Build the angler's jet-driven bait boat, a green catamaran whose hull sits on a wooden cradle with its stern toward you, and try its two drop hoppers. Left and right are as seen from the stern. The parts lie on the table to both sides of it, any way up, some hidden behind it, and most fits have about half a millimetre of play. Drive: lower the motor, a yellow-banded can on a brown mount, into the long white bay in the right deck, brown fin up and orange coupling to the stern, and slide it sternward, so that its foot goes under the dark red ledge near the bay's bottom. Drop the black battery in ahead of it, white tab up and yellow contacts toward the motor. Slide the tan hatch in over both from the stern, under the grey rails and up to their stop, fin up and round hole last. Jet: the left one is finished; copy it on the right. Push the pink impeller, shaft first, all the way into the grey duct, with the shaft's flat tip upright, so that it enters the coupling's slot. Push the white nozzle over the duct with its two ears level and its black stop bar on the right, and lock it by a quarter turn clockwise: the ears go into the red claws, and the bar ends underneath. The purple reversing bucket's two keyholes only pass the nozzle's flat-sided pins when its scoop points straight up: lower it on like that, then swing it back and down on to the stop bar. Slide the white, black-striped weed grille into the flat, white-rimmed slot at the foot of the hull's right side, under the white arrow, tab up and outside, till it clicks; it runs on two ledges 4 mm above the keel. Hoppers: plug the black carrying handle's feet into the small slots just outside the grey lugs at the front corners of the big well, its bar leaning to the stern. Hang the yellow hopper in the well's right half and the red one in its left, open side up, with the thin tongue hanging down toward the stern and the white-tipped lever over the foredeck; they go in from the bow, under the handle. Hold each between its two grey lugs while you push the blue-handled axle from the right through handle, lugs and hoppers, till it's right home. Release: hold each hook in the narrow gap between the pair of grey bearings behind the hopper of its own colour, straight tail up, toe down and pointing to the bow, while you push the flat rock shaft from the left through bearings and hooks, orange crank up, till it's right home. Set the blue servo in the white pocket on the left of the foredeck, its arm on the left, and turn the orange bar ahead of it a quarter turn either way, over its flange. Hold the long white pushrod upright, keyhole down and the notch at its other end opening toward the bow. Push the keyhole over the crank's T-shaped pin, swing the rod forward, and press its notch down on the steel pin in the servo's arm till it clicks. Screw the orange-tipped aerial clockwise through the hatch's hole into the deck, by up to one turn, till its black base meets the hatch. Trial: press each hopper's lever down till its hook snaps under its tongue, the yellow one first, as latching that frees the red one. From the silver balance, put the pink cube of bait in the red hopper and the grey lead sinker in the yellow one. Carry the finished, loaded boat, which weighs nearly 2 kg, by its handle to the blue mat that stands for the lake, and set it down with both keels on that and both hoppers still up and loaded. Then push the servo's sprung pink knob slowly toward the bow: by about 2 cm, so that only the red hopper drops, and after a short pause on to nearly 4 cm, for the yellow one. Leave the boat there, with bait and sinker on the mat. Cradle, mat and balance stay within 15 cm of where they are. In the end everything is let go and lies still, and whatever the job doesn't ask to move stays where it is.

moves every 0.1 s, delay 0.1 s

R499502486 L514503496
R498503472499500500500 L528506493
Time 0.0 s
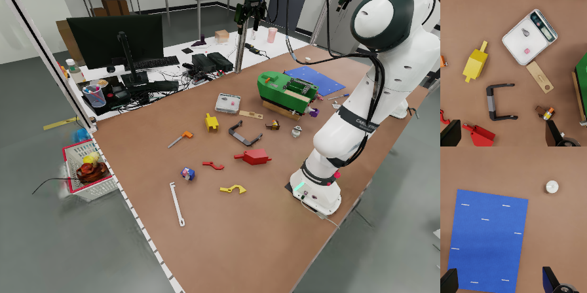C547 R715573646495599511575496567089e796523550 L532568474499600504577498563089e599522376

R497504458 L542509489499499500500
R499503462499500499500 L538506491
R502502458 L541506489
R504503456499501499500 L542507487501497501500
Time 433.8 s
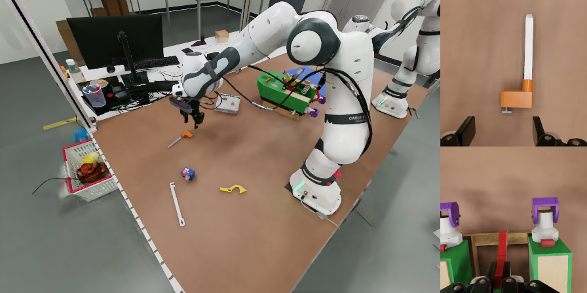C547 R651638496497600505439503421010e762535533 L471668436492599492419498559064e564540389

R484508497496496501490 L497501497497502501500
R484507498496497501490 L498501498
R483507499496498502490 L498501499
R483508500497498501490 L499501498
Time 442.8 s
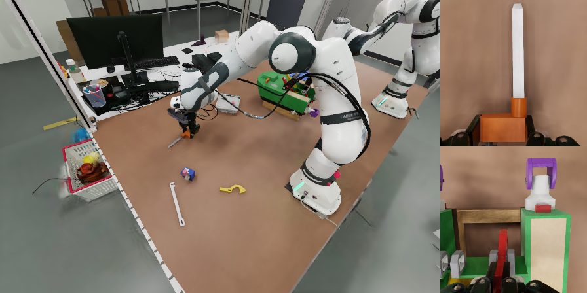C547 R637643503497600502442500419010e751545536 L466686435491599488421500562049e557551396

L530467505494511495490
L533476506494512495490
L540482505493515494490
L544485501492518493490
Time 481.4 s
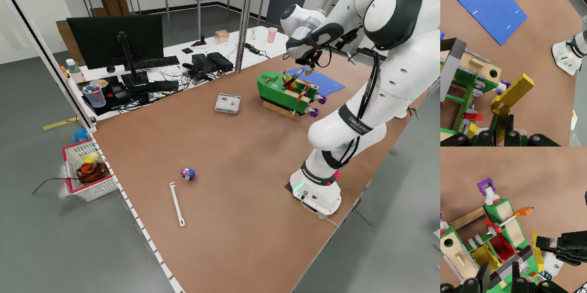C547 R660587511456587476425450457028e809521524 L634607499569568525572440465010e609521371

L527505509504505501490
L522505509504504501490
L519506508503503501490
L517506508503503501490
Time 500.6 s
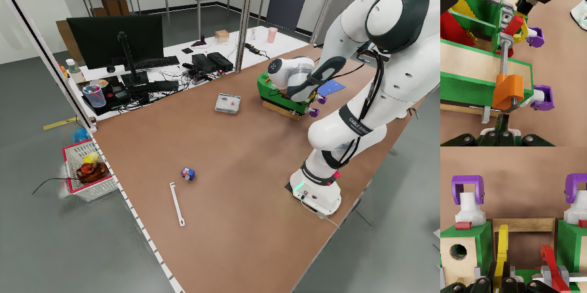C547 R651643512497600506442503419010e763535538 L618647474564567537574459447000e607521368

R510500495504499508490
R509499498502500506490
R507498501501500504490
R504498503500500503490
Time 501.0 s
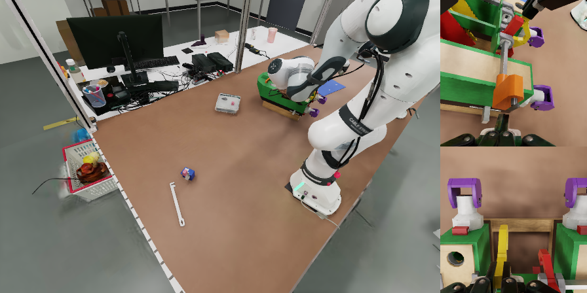C547 R653643510492599509442503418010e766533537 L618647474564567537574459447000e607521368

R502499502500500503490
R502500501
R502500501
R502500501
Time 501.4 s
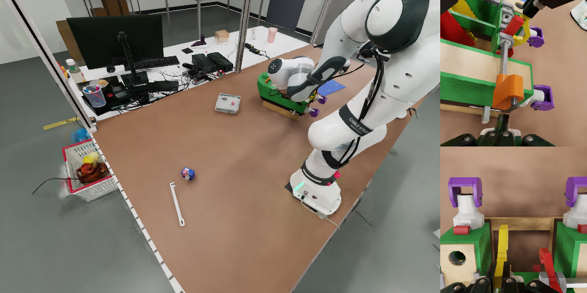C547 R653643510490599509442502418010e767532536 L618647474564567537574459447000e607521368

R502499501
hold
hold
hold
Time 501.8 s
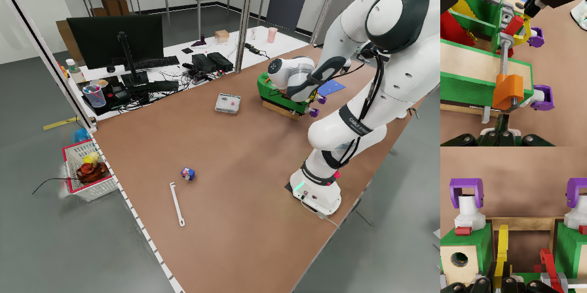C547 R654643510489599509442501418010e768531536 L618647474564567537574459447000e607521368

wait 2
R499501499
R499501498
R497501499
R496501500
R495501501
R493501502
R492501502
R491501502
R491501501
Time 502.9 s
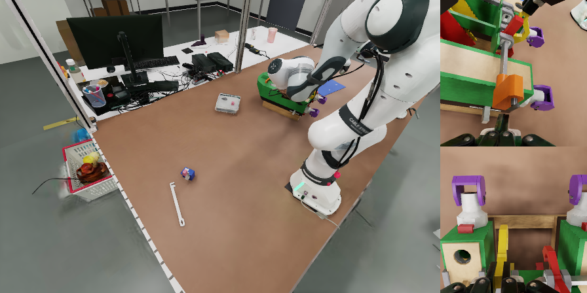C547 R654642512489599510442502419010e769531536 L618647474564567537574459447000e607521368

R491501500
R492502499
R493502498
R493502498
R493502498
R494502498
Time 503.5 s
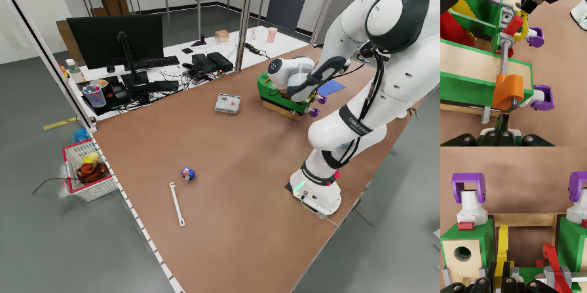C547 R653642512488599510442501419010e769531536 L618647474564567537574459447000e607521368

R496502499
R498501499
hold
hold
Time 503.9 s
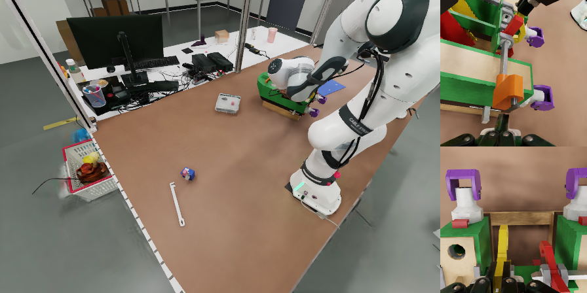C547 R651643512488599509442500419010e767532537 L618647474564567537574459447000e607521368

R502499500
R503499500
R503499500
R502499500
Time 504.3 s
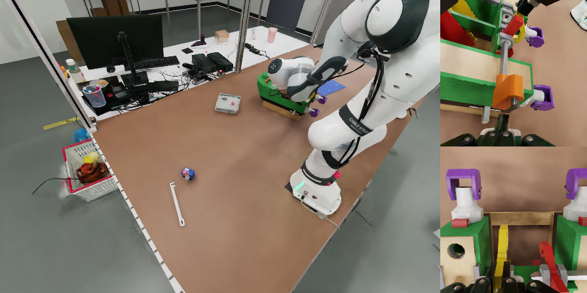C547 R651643512489599509442501418010e766532537 L618647474564567537574459447000e607521368

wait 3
R500499501
R499499502
R498499503
R498500503
R497500504
R497501504
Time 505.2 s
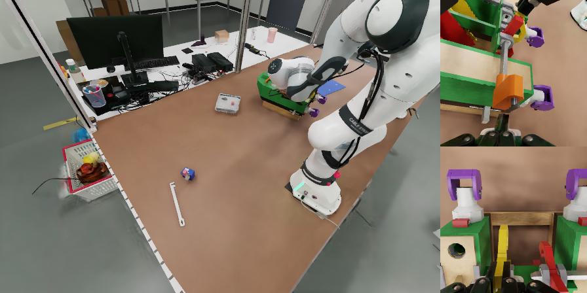C547 R651642512489599509442501418010e766533537 L618647474564567537574458447000e607521368

R497501504
R497501503
R498502503
R498502502
R498502502
R498502501
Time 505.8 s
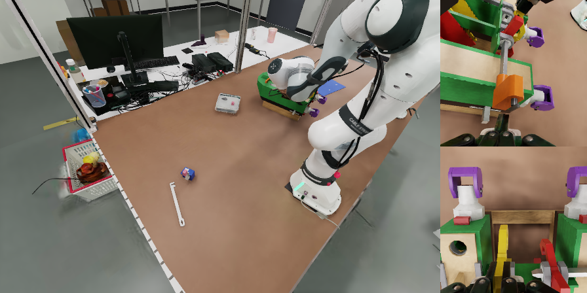C547 R651642513489599509442501418010e766533537 L618647474564567537574459447000e607521368

R499502501
R499502501
hold
R497501502
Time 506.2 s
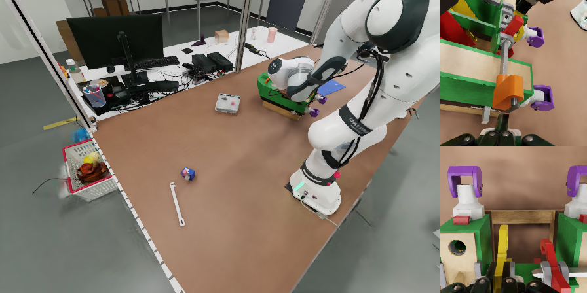C547 R651643513489599509442501418010e766533537 L618647474564567537574459447000e607521368

R495500504
R493500505
R492500506
R492500506
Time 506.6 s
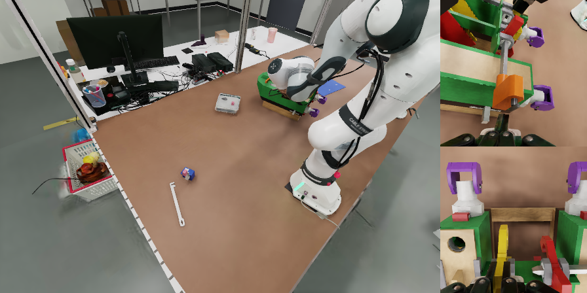C547 R649643514489599509442501418010e765533538 L618647474564567537574459447000e607521368

R493499505
R494499505
R496499503
R498499502
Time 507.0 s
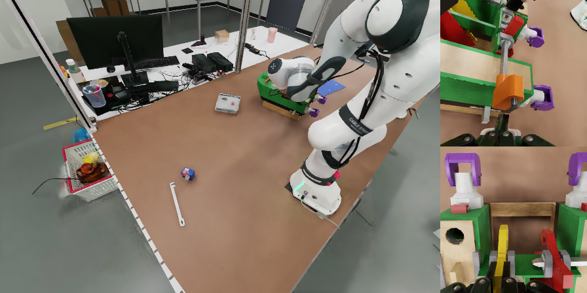C547 R647643515489599509442501418010e764534538 L618647474564567537574459447000e607521368

hold
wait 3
L501500502
L503500504
L504500507
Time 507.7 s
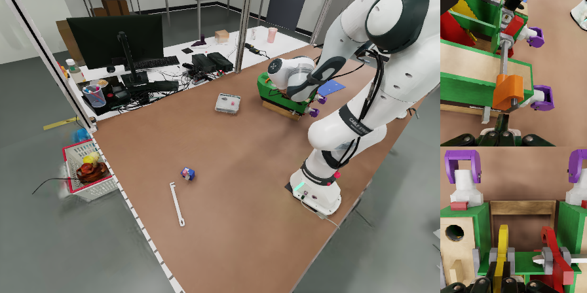C547 R646643516489599509442501418010e763535538 L618647474564567537574459446000e607521368

L505501508
L507502511
L509502513
L509502514
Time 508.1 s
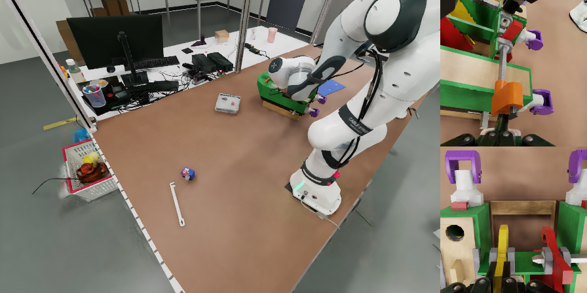C547 R646643516489599509442501418010e763535538 L620646476565567536573458446000e607521369

L508502514
L507502513
L505502512
L504502511
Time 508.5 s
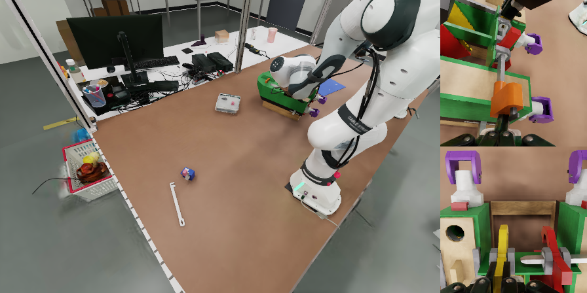C547 R647643516489599509442501418010e763535538 L623646479565567536573458446000e607521372

L504502511
L504502510
L504502510
L503502510
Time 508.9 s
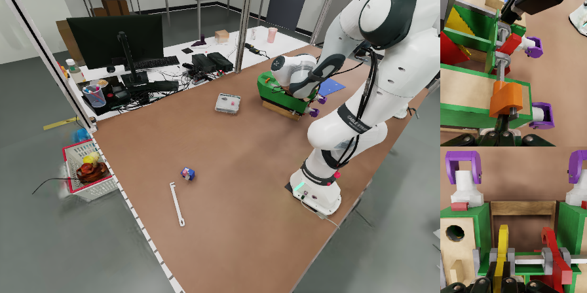C547 R647643516489599509442501418010e763535538 L624646481566566536573458446000e607521374

L503502510
L502502508
L500502506
L499502504
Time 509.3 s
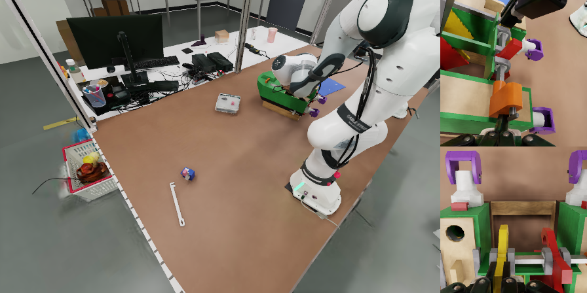C547 R647643516489599509442501418010e763535538 L626647483566567536573458446000e607521375

L498502503
L498502503
L498501503
L499501503
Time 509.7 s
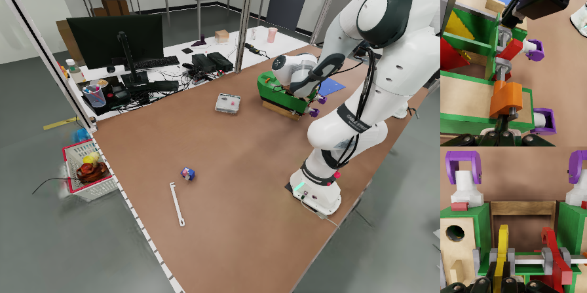C547 R647643516489599509442501418010e763535538 L626647483565567536573458446000e607522375

hold
hold
hold
hold
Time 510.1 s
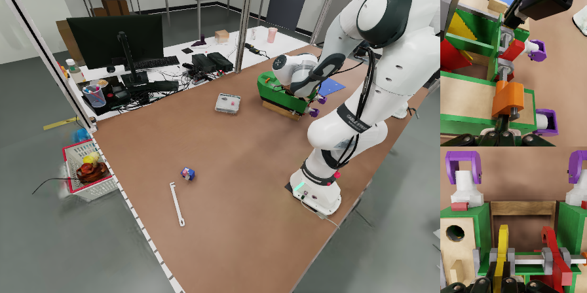C547 R647642516489599509442501418010e763535538 L625647484564567537574459447000e608522376

hold
L502500502
L503500504
L505500507
L507500509
L507499509
L508499510
L507500510
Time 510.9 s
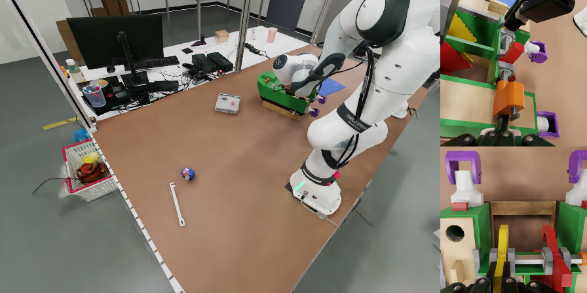C547 R647643516489599509442501418010e763535538 L627647486564567537574459447000e608522377

L505500507
L504500507
L505500507
L503500505
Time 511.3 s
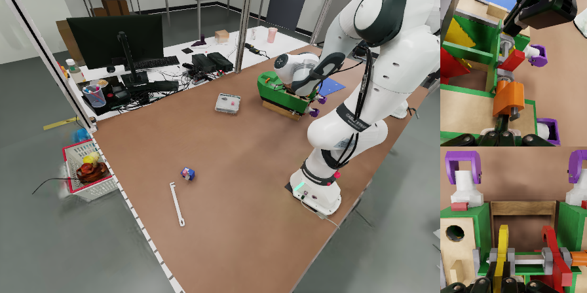C547 R647643516489599509442501418010e763535538 L628647488564567537574459447000e608522378

L502500504
L501500502
L501499502
L501499502
L501499502
L501499502
L501499502
L501499502
L501499502
L501499502
L501499502
L501499502
R500500499500501500518 L495491494
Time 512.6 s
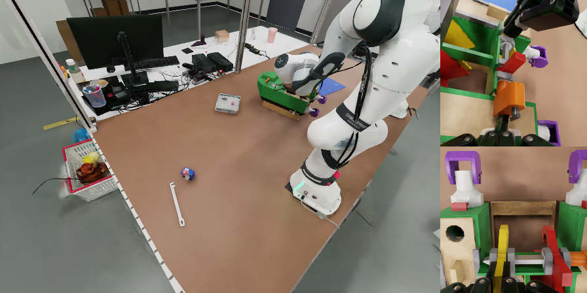C547 R647643516489599509442501418010e763535538 L629647488564567537574459447000e608522379

R500500499500501500518 L489482485
R500486499500501500518 L475479481500500502540
R499472499500501501509 L462478476500500503540
R499464502500501500520 L451484474499500505540
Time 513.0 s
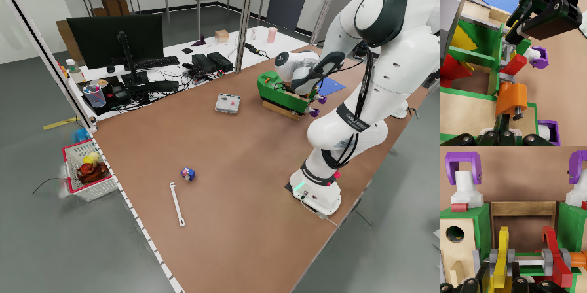C547 R647642516489599509442501418028e764534538 L626645489563568537575460447007e608522377

R501461505499501499520 L448490471499500505540
R502462507499501499518 L448497470498501505540
R501474506499501498508 L464501471498501503536
R501474514498502498500 L466502471497501503526
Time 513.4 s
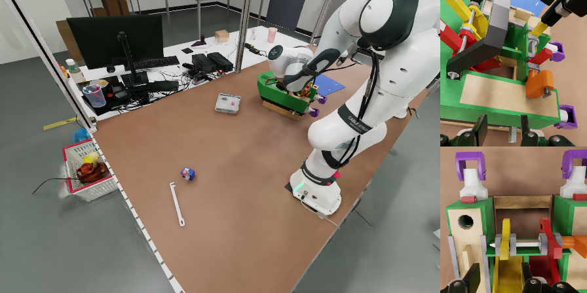C547 R647632517488599510441501419048e767532538 L611642487557572539579465449044e606521373

R502473521496503497500 L464502471497502504517
R501468529495504497500 L457502471497502505508
R501474523496503497500 L466500474497501504500
R499474525496504497500 L465499474497501504500
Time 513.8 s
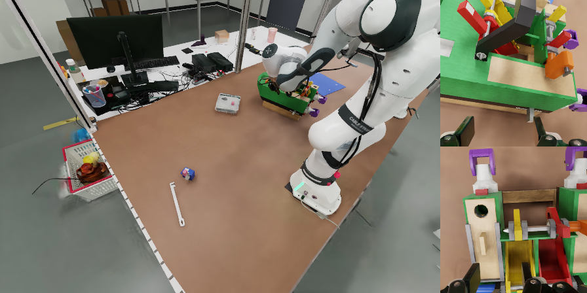C547 R647626524489599509438501421048e770530538 L600643484553576538581469450066e605521372

R499475527496504497500 L463499473497501504500
R498473533495505497500 L456499472497501505500
R497478526496503498500 L466499474497501503500
R496481529496504498500 L466499473497501503500
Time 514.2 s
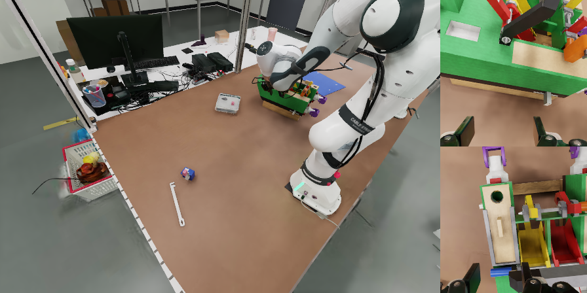C547 R647619533491599508434500424048e771530540 L588643482547580538583474451066e604521371

R495483531496504497500 L465499471496501504500
R494483537495505497500 L459500469496501505500
R493487528495503498500 L468499471496501503500
R490492530495504498500 L467500470496501503500
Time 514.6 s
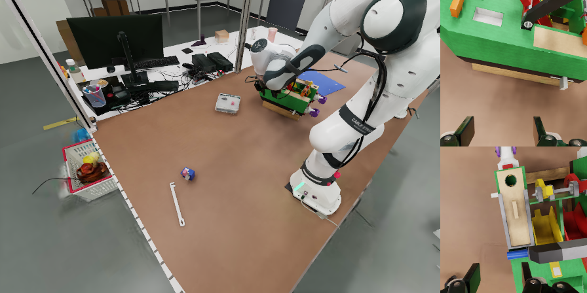C547 R647614543492599507431500428048e772530542 L577643479542583537585478452066e603521370

R488497532495504497500 L466500468496501503500
R486499537494505497500 L460500466495501504500
R487500528495503497500 L470500469496502502500
R486504530495503498500 L470501468495502502500
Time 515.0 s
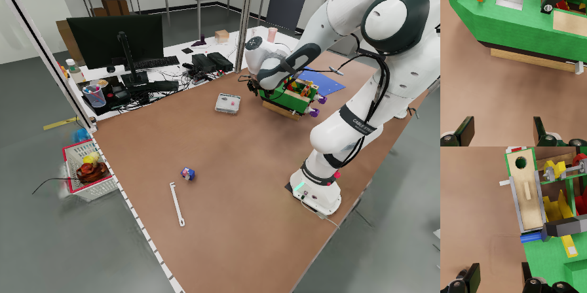C547 R645613554494600506427499432048e770531545 L566643475537586536587482454066e602521370

R485508531495504498500 L468502466495502503500
R485511537495505498500 L462503463494502504500
R487508528495503498500 L472503467495501502500
R487512529495503498500 L471503465494501502500
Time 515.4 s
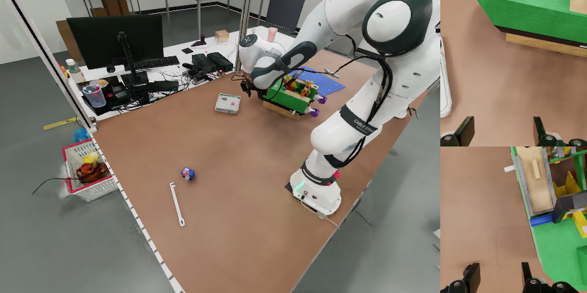C547 R643615564495600504423499436048e767534549 L556642470532588535588486455066e601521369

R487515530495503498500 L469504463494502502500
R486519535496504498500 L463504460493502503500
R488515527496502498500 L473505465494502501500
R488519528496502498500 L473505463494502501500
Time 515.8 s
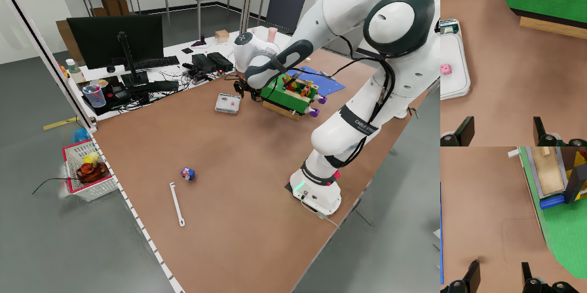C547 R641619573496600502421498439048e763537553 L545642465526591533589490456066e600521368

R488522529497503498500 L471506461493502502500
R488525533497503498500 L466506456493502503500
R490520526498502498500 L475505462494502501500
R490523527498502499500 L474506460494502501500
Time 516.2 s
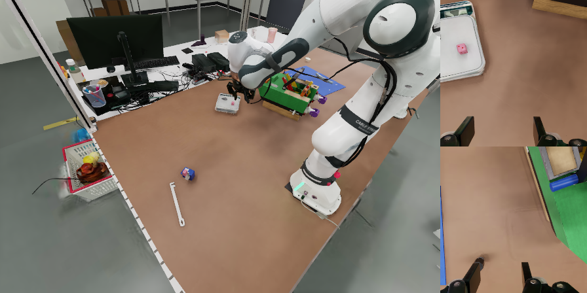C547 R640625582497600501418498442048e759542557 L535642459522593530590493457066e599521369

R490526529499502499500 L473506458493503502500
R490530534499502499500 L468507453492503503500
R489524527 L477506459493503501500
R489527529500501500500 L477507457494503501500
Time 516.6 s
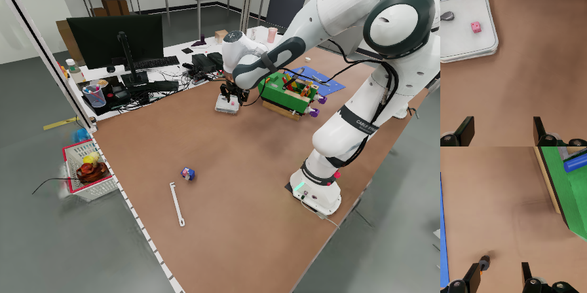C547 R639632589499600499416499445048e756546560 L526642453517595527591496459066e598522369

R489530530500502501500 L476508455493503501500
R490534533 L471508450492504502500
R491527526 L479507457494504501500
R492529527501501500500 L479508455494504501500
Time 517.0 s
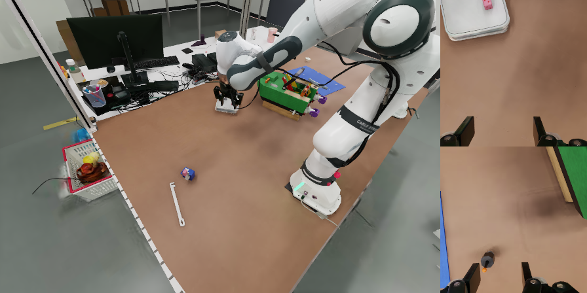C547 R639640597499600499415499447048e754550564 L517643445512597523592498460066e596522369

R492532528 L478509452493504501500
R493536531501501500500 L474510447492504502500
R492529525 L481509455493504501500
R494532526501501500500 L481510453493504501500
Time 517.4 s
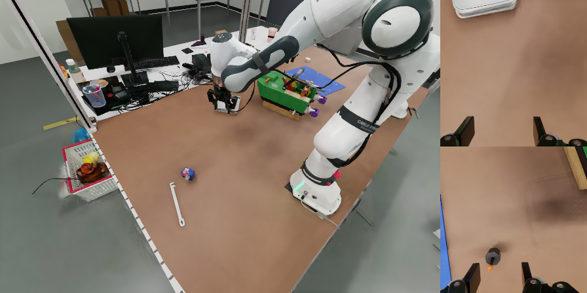C547 R639648602500600499414500449048e752554566 L510644438509598520592499461066e595522369

R494534527 L480511451493504501500
R496538529501501500500 L476512445493504502500
R495530524 L482510453494504501500
R494520517 L482511451494504501500
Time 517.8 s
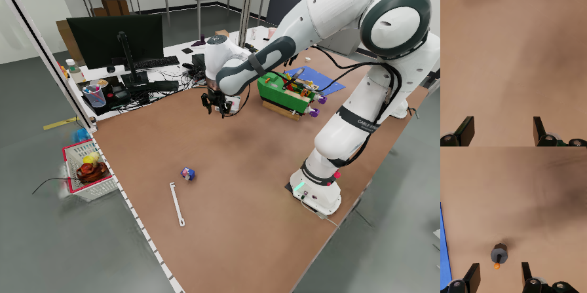C547 R640658610501600499413500451048e750559570 L502645428506599515592501461066e593522369

R492510510 L482512450493504501500
R492503506 L479514444492504502500
R492502505 L486512453493504501500
R493503504 L486513451493504501500
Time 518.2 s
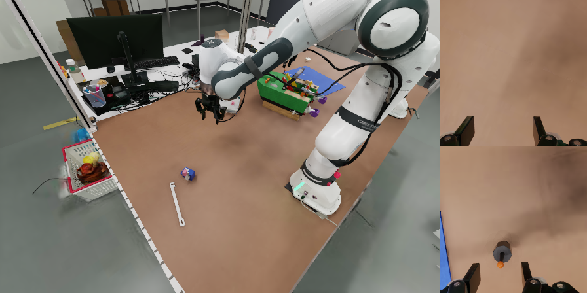C547 R640661612501600499412500452048e749561571 L495647419502599510592502461066e591523370

R494504503 L486514448493504501500
R496504502 L483516442492504501500
R498503501 L489514450494504500500
L490515449493504499500
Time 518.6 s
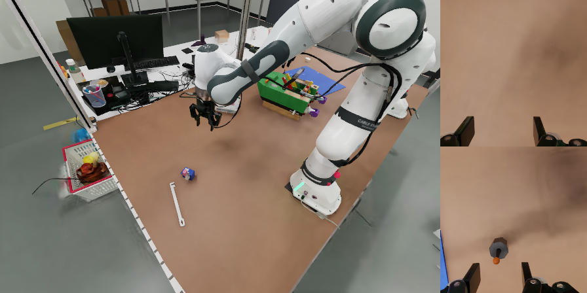C547 R638661613500600499413500451048e748563571 L490649411499600506592503461066e589523370

L490516447493504500500
R502498501 L488517442492504500500
R502498500 L493515450493504499500
R503499499 L494516448493504499500
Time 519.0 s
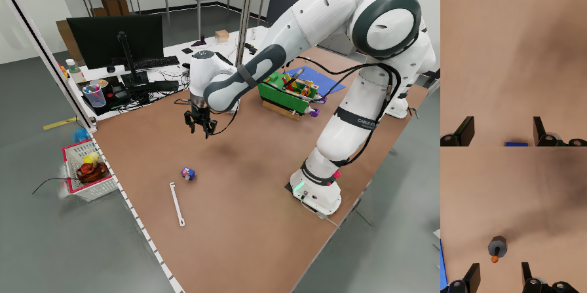C547 R638662613500600500413500451048e747564571 L484652400497600502592504461066e586524371

R503500499 L493517446493504499500
R503500499 L493518443493504499500
R503499499 L496516450493504498500
R502499499 L499515453494504498500
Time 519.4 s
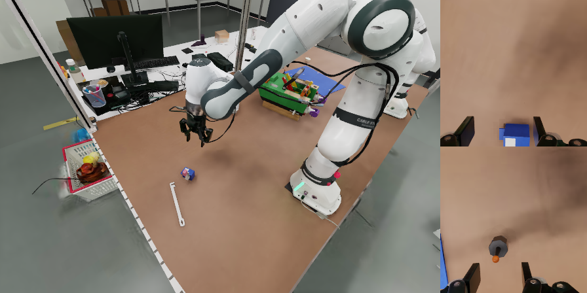C547 R638662613500600500413500451048e747564571 L480655390494600497592504461066e583525372

L501514458494504498500
L502514460495504498500
L503513461495504498500
L505511463495504497500
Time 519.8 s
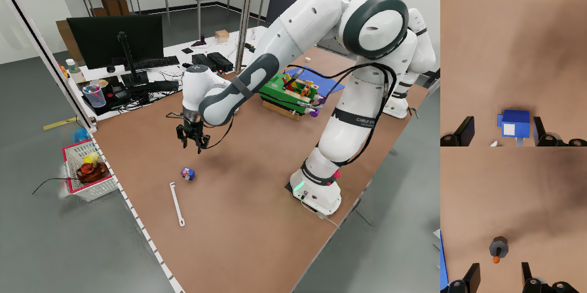C547 R638662613500600500413500451048e747564571 L477658383493600494592504461066e581527373

L506510466496504497500
L507509468496504497500
L507508469496504497500
L508508469496504497500
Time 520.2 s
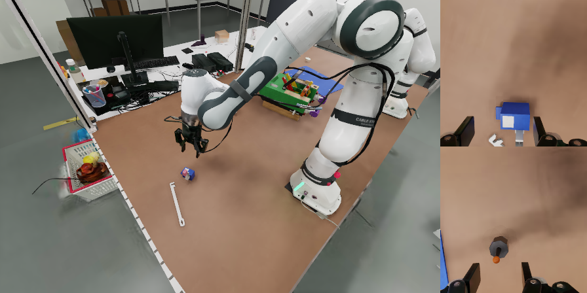C547 R638662613500600500413500451048e747564571 L476660379492599492592504461066e579527374

L508508470496504497500
L509507472497503497500
L510506475497503496500
L510505476497504496500
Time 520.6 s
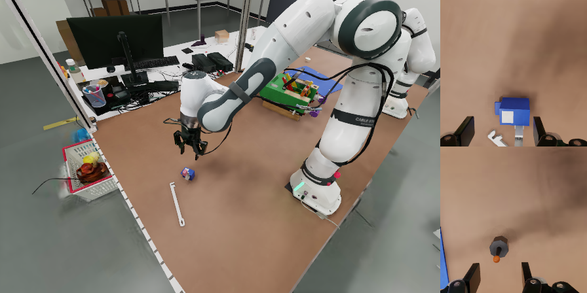C547 R638662613500600500413500451048e748563571 L475661377492599491592504461066e578528374

L511505478497504496500
L511505478497504496500
L512504478497503496500
L512504481498503496500
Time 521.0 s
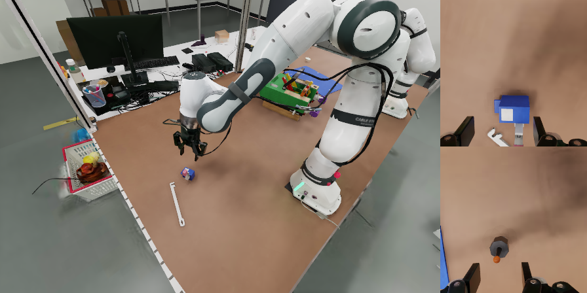C547 R638662613501600500413500451048e748563571 L474661375492599490591503459066e578528374

L512502487499502497500
L510501494
L507499500
L505497503
